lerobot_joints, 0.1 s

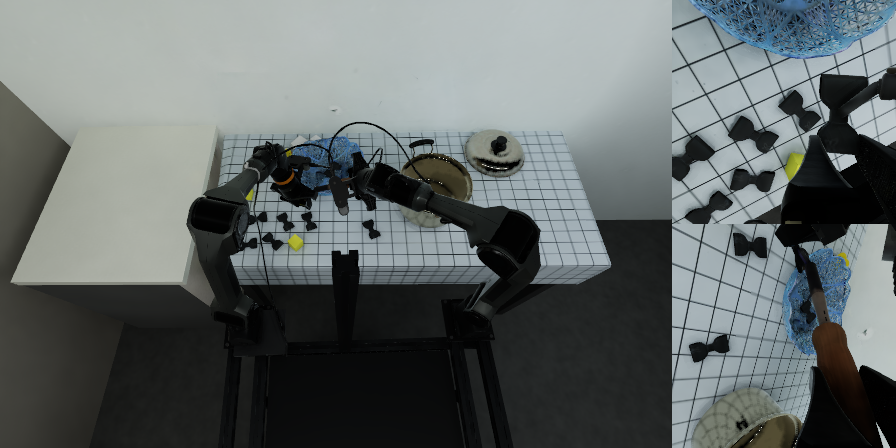R joints 51 96 -76 -27 44 -42, 318 -5 243, 56 23 -80, 75 26 60, 30. L joints -16 106 -73 -16 58 15, 332 145 117, -1 -28 -96, -40 -88 26, 32. Camera -197 43 1008, 46 1 -89, -3 -100 -2
{"right_j1.pos": 51.2, "right_j2.pos": 95.9, "right_j3.pos": -76.0, "right_j4.pos": -27.0, "right_j5.pos": 43.8, "right_j6.pos": -41.8, "right_grip.pos": 30, "left_j1.pos": -16.3, "left_j2.pos": 106.0, "left_j3.pos": -72.6, "left_j4.pos": -16.4, "left_j5.pos": 57.8, "left_j6.pos": 15.3, "left_grip.pos": 32}

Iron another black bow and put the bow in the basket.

{"right_j1.pos": 49.9, "right_j2.pos": 93.9, "right_j3.pos": -78.0, "right_j4.pos": -24.1, "right_j5.pos": 46.9, "right_j6.pos": -46.3, "right_grip.pos": 0, "left_j1.pos": -16.3, "left_j2.pos": 105.8, "left_j3.pos": -72.6, "left_j4.pos": -16.3, "left_j5.pos": 57.8, "left_j6.pos": 15.4, "left_grip.pos": 0}
